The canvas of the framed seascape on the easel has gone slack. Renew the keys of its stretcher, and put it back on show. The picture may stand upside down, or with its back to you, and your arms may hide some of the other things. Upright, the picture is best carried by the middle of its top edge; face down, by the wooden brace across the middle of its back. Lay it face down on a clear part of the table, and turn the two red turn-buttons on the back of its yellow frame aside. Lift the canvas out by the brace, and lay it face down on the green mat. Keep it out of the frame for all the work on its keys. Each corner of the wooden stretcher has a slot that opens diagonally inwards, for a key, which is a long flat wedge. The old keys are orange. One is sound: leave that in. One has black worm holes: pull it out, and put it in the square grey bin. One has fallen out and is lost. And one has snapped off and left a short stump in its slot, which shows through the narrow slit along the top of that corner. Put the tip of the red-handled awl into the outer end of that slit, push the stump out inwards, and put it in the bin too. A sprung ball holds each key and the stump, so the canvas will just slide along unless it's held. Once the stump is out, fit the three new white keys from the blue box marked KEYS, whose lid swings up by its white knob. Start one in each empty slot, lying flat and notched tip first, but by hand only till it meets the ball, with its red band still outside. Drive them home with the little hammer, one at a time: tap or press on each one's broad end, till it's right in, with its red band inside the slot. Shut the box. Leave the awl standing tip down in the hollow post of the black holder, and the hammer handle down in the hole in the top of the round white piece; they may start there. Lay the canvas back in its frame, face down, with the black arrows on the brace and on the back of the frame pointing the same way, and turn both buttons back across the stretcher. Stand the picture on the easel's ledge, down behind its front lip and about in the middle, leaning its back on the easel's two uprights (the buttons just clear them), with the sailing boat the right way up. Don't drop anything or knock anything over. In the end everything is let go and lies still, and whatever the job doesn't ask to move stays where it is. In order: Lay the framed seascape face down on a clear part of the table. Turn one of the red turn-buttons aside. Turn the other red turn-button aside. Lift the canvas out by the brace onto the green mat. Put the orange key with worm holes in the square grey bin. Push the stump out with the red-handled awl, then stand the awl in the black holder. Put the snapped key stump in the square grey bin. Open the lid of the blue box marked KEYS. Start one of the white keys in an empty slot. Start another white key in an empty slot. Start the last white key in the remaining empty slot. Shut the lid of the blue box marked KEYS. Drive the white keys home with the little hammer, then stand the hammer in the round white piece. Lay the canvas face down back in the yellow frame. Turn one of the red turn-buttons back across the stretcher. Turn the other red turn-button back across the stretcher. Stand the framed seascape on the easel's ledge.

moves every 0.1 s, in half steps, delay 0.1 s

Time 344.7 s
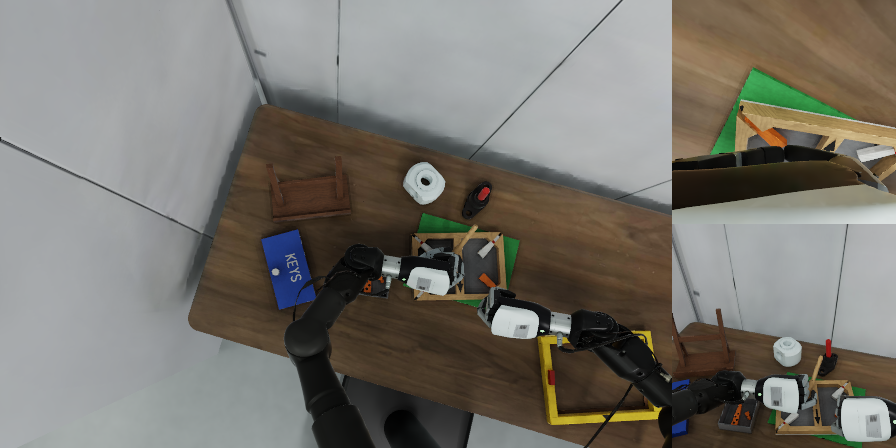C582 R588790252491591541403501476000e666745191 L567791276557561556575490435015e484755227

R497494502 L496504500
R497494502 L497504499
R497494502 L497504502
R498494504 L495504503
R498494504 L496504500
R497494502 L496504500
R497492502 L495504503
R498494504 L495504503
R498494504 L496504500
R497494502 L496504500
R497494502 L497504502
R498494504 L495506503
R517490489496512505500 L493482504
R537486476488522508500 L490458504
R556486462485530510500e557482444 L487448513487492494490
R566486458483536511500e563472438 L485448524477486486490
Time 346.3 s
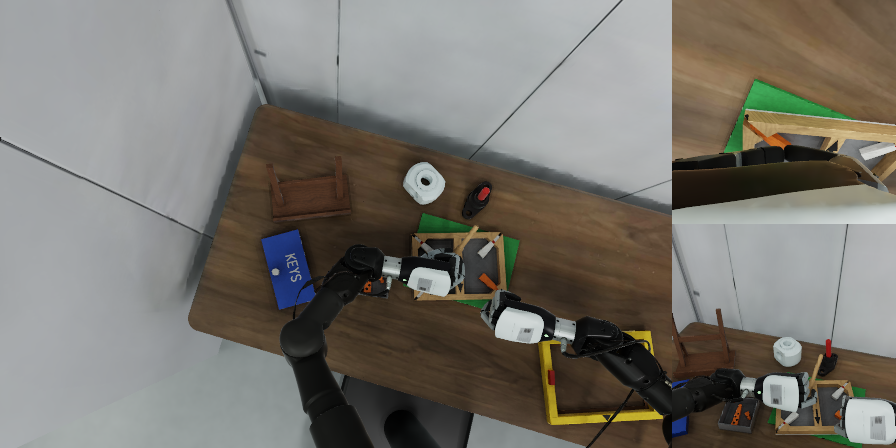C582 R591788249491592537401496485000e670746186 L567787275556562554576488436015e482754227

R568488454484536508500 L486460526472486482490
R566488451482534509500 L489472524469486482490
R563488450483536511500 L488478522467486481490
R564484455484536512500e545466433 L488480522467486481490
R562486453481536512500e542460435 L489482524467486481490
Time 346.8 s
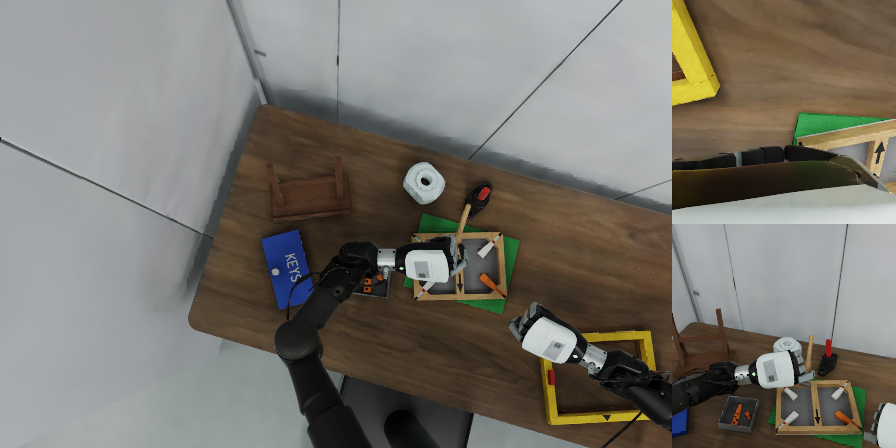C582 R606786238492597525402488517000e682741170 L565776281562564545577461450015e479753227

R567488452482536509500 L491482523467486481490
R565486454482536509500 L491482520467486481490
R562486453482536509500 L491482520467488481490
R564484455483536511500 L492484517468488480490e493498497
R564484455483536511500 L492484517468488480490e492496498
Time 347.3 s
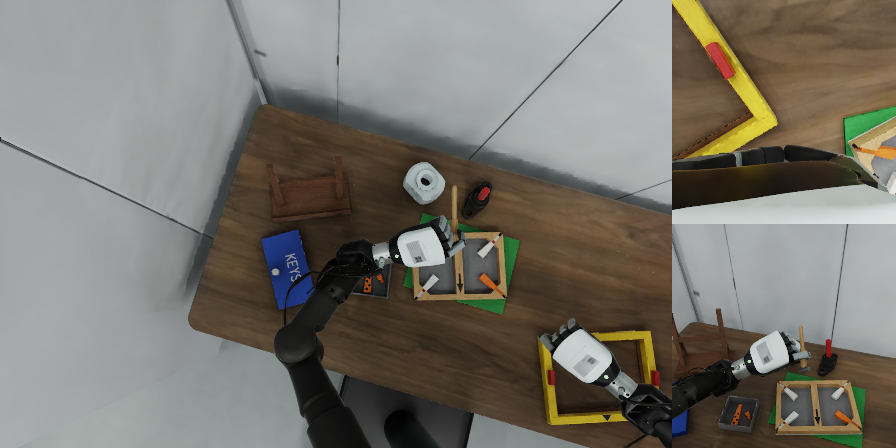C582 R620783227489599511413485547000e690733155 L562770288569563535572436474015e479755225

R565486454482538509500 L494488516469490484490
R565484454482538509500 L491486520468488483490
R564484455482536509500 L489482519468488480490
R565484456484536508500 L489486516467488481490
R566486455484536508500e505460433 L491488515467488481490e489496498
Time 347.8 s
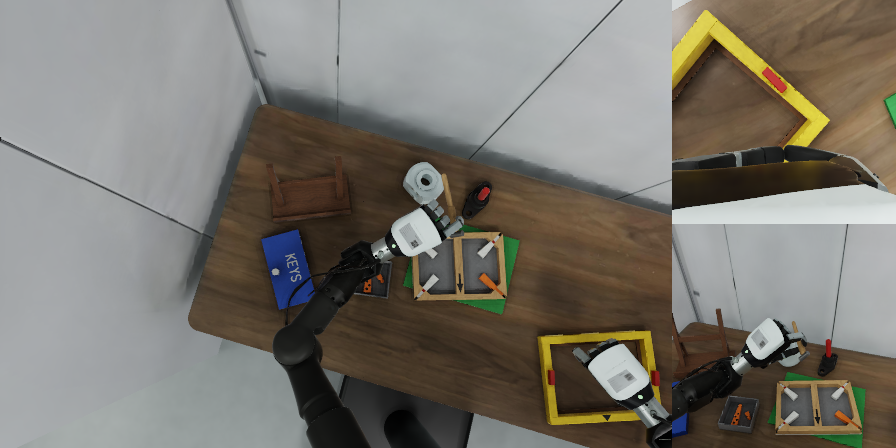C582 R635780216482598499433488573000e694724140 L561765293577559526561420502015e479755224

R565484456484536508500e501458435 L492488517468488480490e490494499
R566486455482538509500 L494492516470490483490
R566486455482538509500 L493486519470490483490
R559486462487532506500 L492484517469488482490
R551486468489526505500 L492488517468488480490
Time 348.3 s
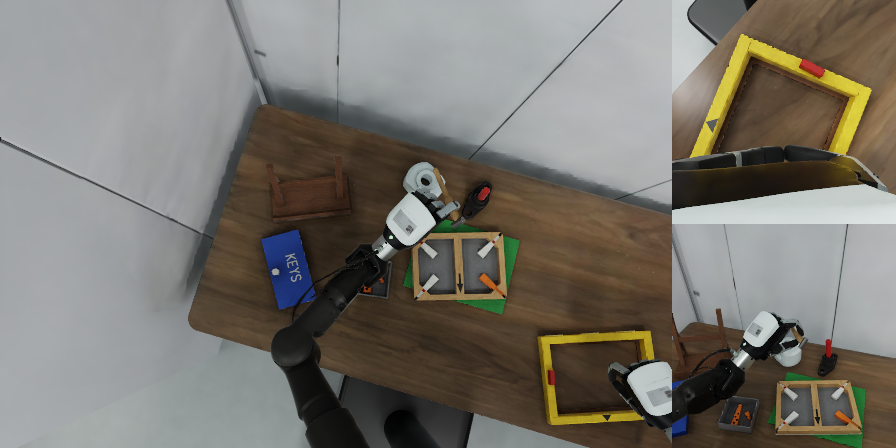C582 R649778206471595491459496591000e694713128 L559761298584550519544415530015e478756223

R529492482494514502500 L494490516468488480490
R514494496 L494492516468488480490
R502496503 L497490514467490478490
R500496504e499512491 L495490515467490478490
R503496505e499512491 L495490515468490480490
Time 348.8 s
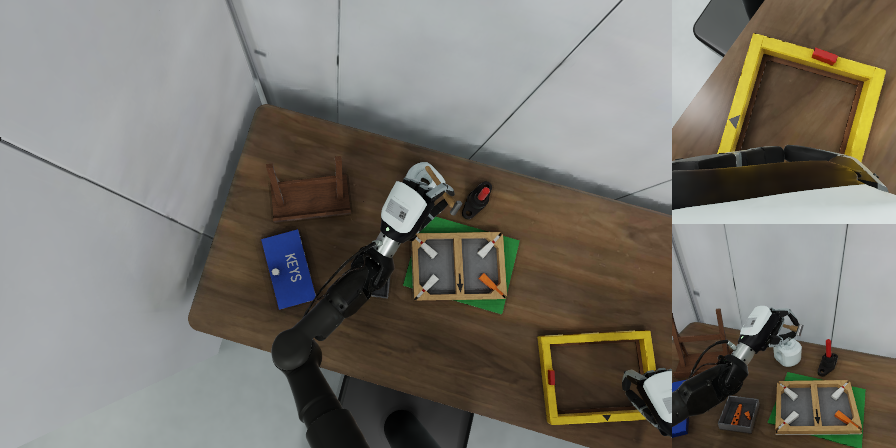C582 R654777202469595489467500594000e694707125 L557758304590539517523421557015e478758222

R502498503 L495490515470490479490
L498490515470490479490
L496492517468488480490
R500496504 L498492515469490477490
R500496504 L499488517470492476490
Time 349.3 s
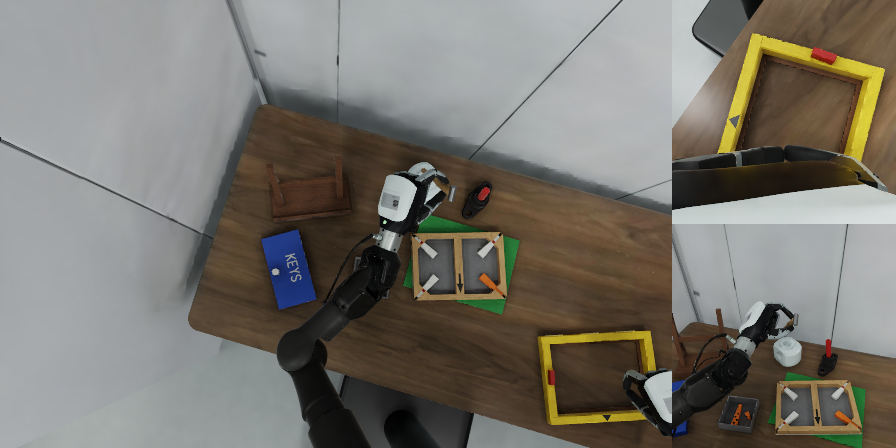C582 R654776202469595489468500595000e693708123 L554757309594528519503438578015e481759222

R500498504 L499488517470490476490
Re498512494 L497488518470488479490
R499498503e499514491 L499488517470490479490
L499486520473490484490
L488480526476488489490
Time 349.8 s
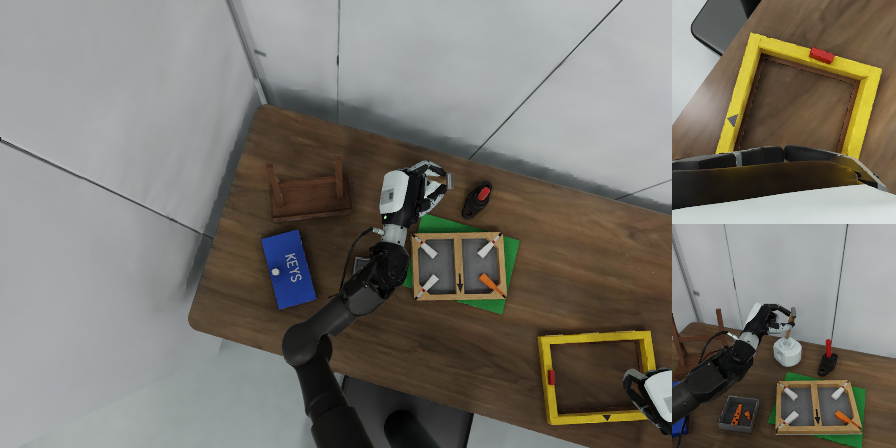C582 R654776203469595490468500595000e693710123 L554758312597512522483466593015e483756226

L488478529477488486490e489428543
L489480528476488485490
L490484525479488485490
L495486518487492491490
Re498514489 L496494512496496498490e497468514
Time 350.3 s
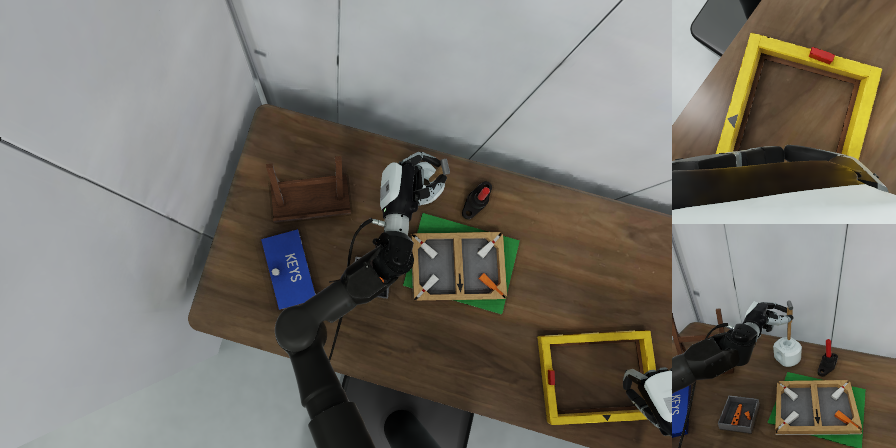C582 R654776203469595490468499595000e693710122 L553756317596505529471491595015e481743234

Re498516489 L497504507499498498490e495474510
L494508506499498498490
L496510505
L496508505498498497490
L498506501e495480508
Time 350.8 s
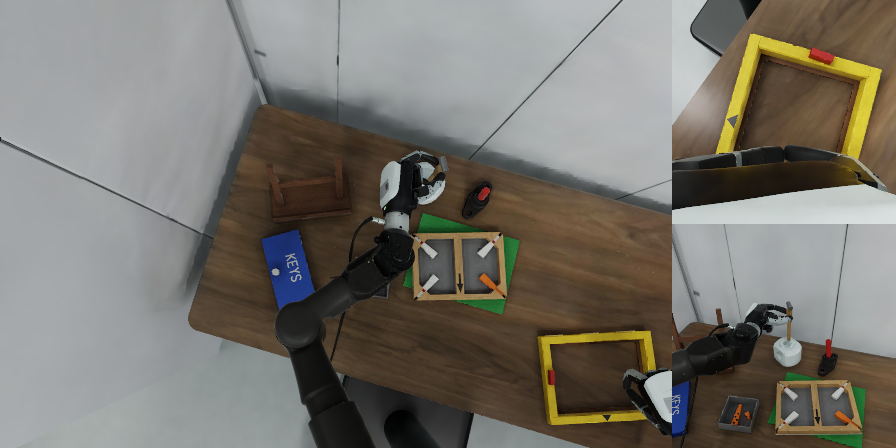C582 R654776203469595490468499595000e693712121 L552758318595505531469494595015e481740236

Le495480508
L498496501
L494488506
L496492505
L497494502
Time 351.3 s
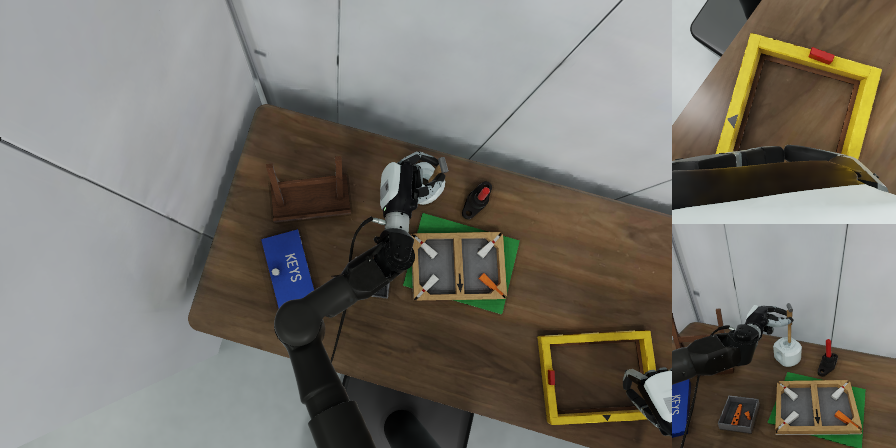C582 R654776203469595490468499595000e693712121 L553759318595505531469496595015e481738237

L497494502
L497496502
L497496502
L497494502
L497496502
L497496502
L497494502
L497496502
L497496502
L492494505502494499490
L487492506504490500490
L487492506503490498490
L494496502e497482507
Le497480507
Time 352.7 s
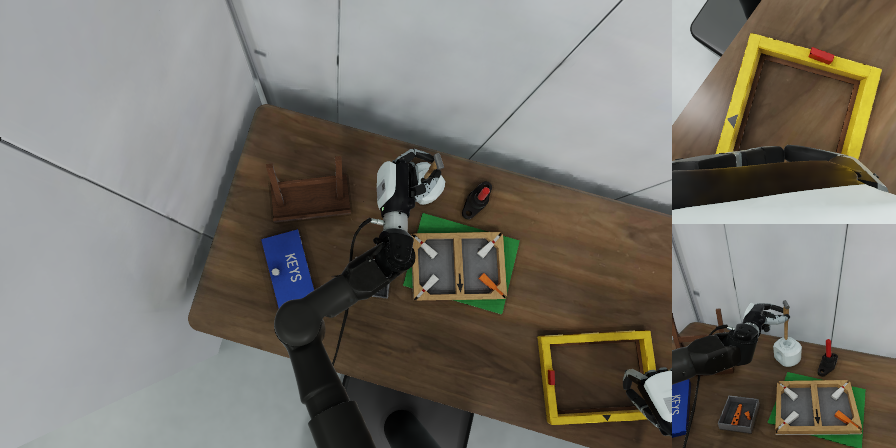C582 R654776203469595490468499595000e693712121 L550758320593504537464494593015e481738237

hold
L495490503
L497492502
L497494502
L497496502
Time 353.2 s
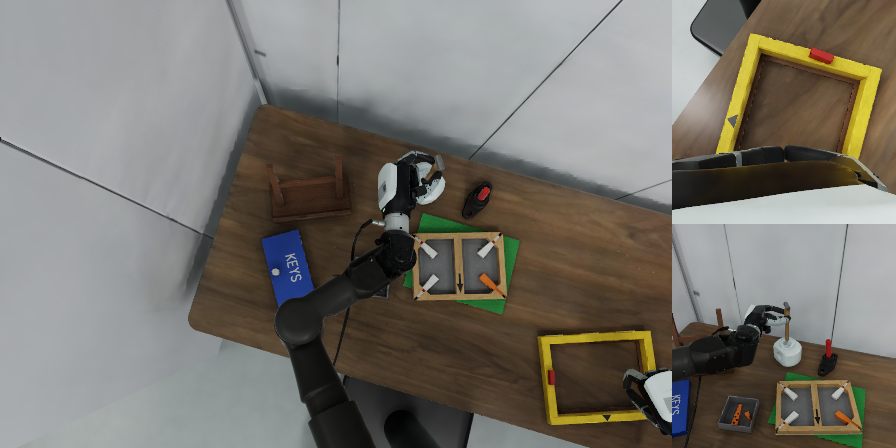C582 R654776203469595490468499595000e693712121 L551759319593504536464494593015e481736238

L497494502
L498496501
L497496502
L497496502
L498496501
L498496501
L497496502
L498494501
L495498503508504505490
L490500506516506511490
L492500505512504507490
L492504503e495488503
Le497490502
L496498500
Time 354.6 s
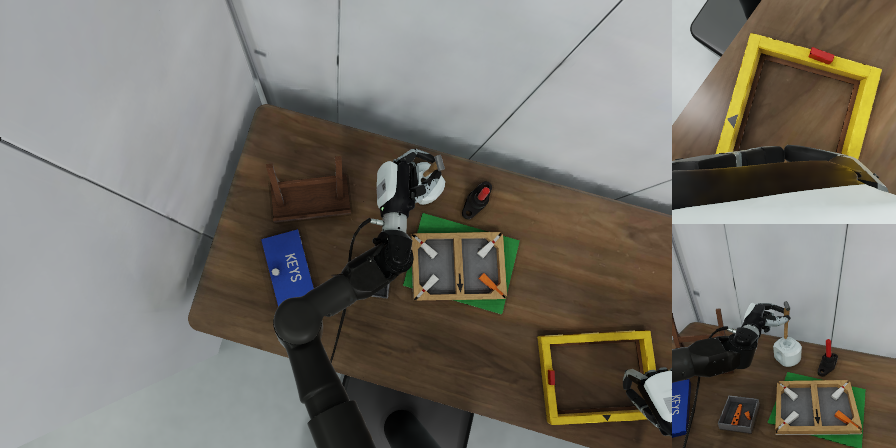C582 R654776203469595490468499595000e693712121 L551759320594506534467486594015e481735238

L495494503
L495494503
L497494502
L497494502
L497496502
L495496503
L497496502
L497496502
L497496502
L496502505505500504490
L496508505508500509490
L498514504504500507490
L500518500
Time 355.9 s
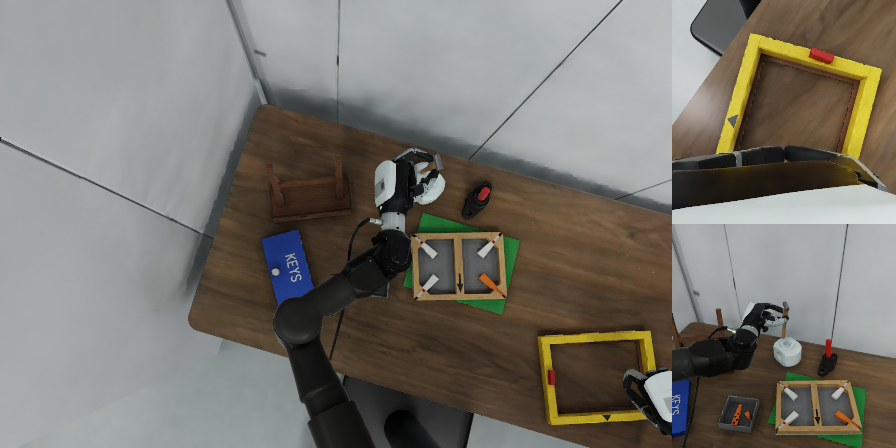C582 R654776203469595490468499595000e693712121 L549760321594508534468482593015e481735238

L502516499
L503518498e504496502
L501522497e504496502
L502520499
L500514500
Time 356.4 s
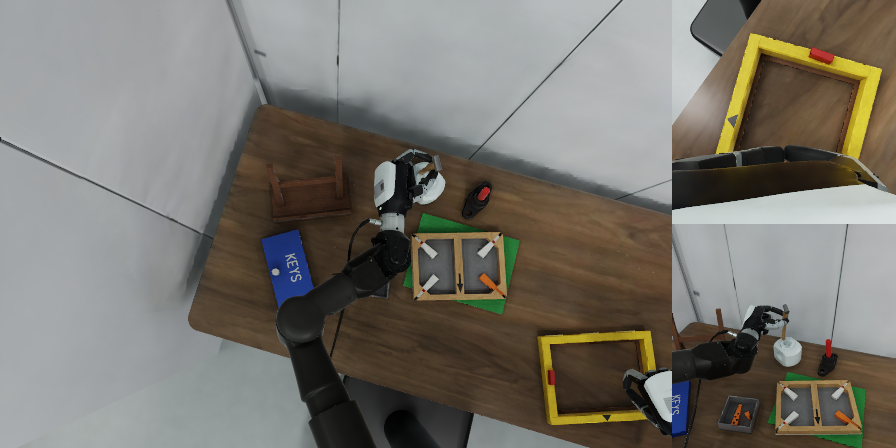C582 R654776203469595490468499595000e693712121 L550762321594508534468481593015e481735238

L501512497
L500514496
L500512496
L501512497
L501512497
L500512496
L500512496
L500514496
L500514496
L500512496
L500512496
L500512496
L500512496
L500512496
L500512496
L501512497
L501512497
L501510497
L501510497
L501510497
L501510497
L501510497
L501510497
L501510497
L501510497
L501508497
L501508497
L501508497
L501508497
L501508497
L501508497
L501508497
L501508497
L499508498
L499508498
L501508497
L501508497
L501508497
L499508498
L499508498
L499508498
L499508498
L499492498
L497474499
L494464502
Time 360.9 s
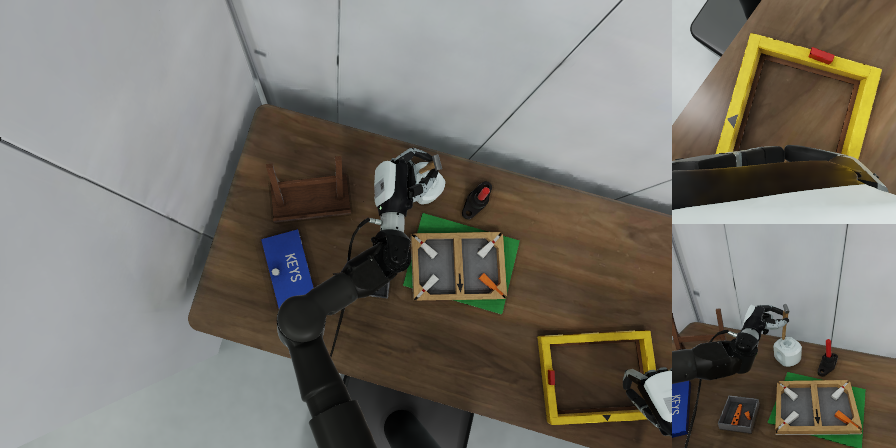C582 R654776203469595490468499595000e693712121 L550762321594508534468481593015e482735238

L495452503
L497454507506498498490
L498458508510498496490
L496460512510498496490
L496460512508498495490
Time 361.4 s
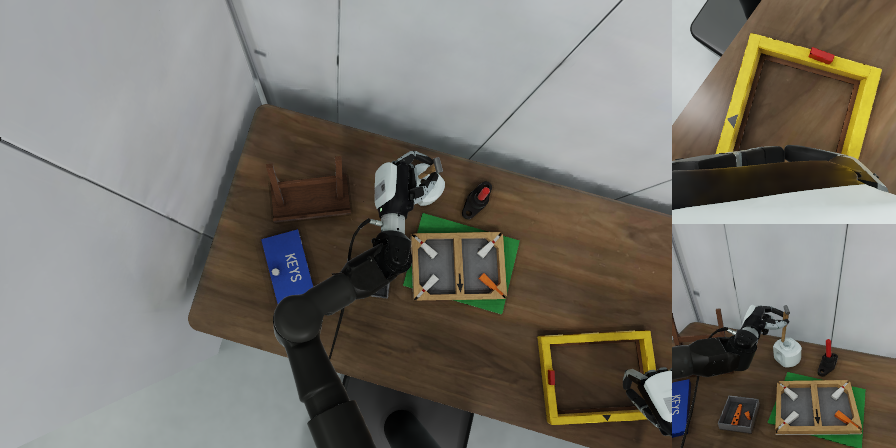C582 R654776203469595490468499595000e693712121 L550762319594512533469484594015e480732239

L497460514508498495490
L499460513508498495490
L500460512508498495490
L500458512510498494490
L500458512510498494490
L500460512510498496490
L499460513510498496490
L499460513508498495490
L499460513508498495490
L500500500500500500490
hold
L501494502
L497492502
L497484502
L497474502
L499472503498500494490
L500468504500500488490
L505468504500500481490e496484505
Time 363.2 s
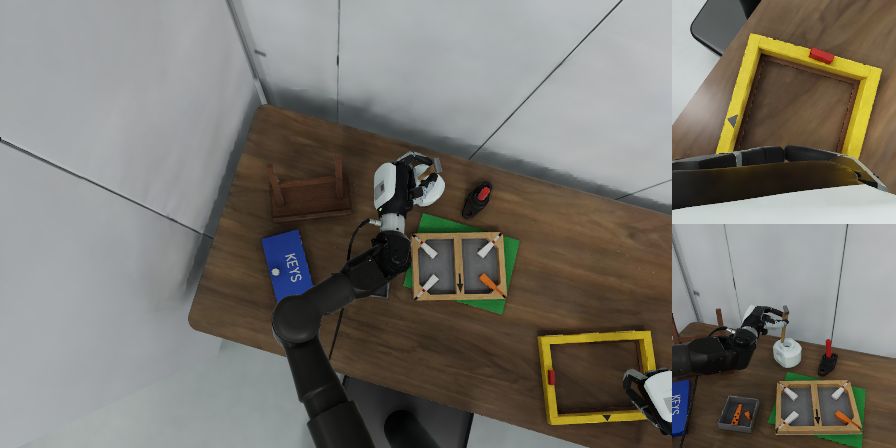C582 R654776203469595490468499595000e693712121 L549762319594512533469487594015e480732239

L509468504498498475490e498488504
L508468505502500485490
L507468507505500492490
L504464510508500495490
L502462511508498495490
